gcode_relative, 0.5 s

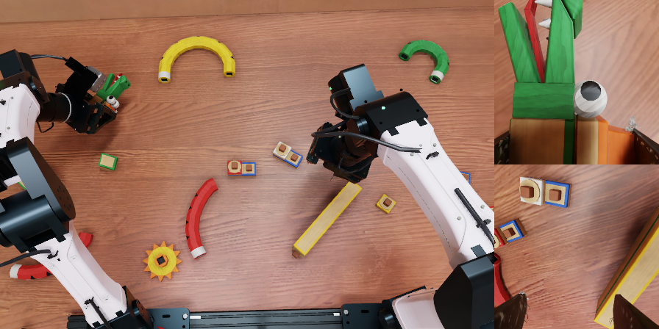R 285 -118 161, 7 24 -97, -40 -88 -25, 55. L 457 349 80, 38 -44 -81, -62 -78 13, 63. Camera 19 24 908, 34 1 -94, -2 -100 -1

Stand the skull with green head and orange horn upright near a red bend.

T1 G91 G1 X34.6 Y15.7 Z13.1 A3.5 B-3.8 C8.6 S53.6
T2 G91 G1 X-18.2 Y-58.8 Z7.3 A-8.2 B1.5 C3.1 S22.4
